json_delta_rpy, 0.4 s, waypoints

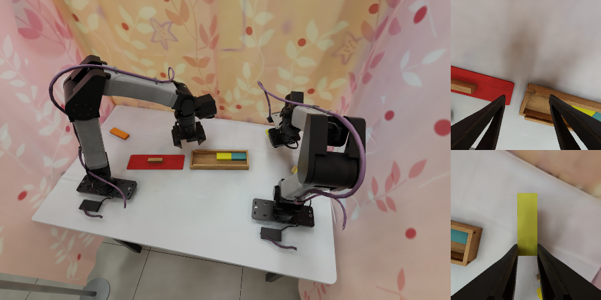R 263 -282 74, 34 12 -93, 41 -91 3, 27. L 210 55 64, 7 8 -99, 42 -91 -4, 65. Camera -277 -162 707, 60 9 -80, 15 -99 0

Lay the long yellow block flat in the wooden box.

{"right": {"position": {"x": -36.0, "y": 62.7, "z": 18.4}, "rotation": {"roll": -2.1, "pitch": 4.7, "yaw": 29.9}, "grip": 0.19}, "left": {"position": {"x": 18.3, "y": 120.5, "z": 9.7}, "rotation": {"roll": 0.9, "pitch": -7.2, "yaw": 15.5}, "grip": 0.64}}
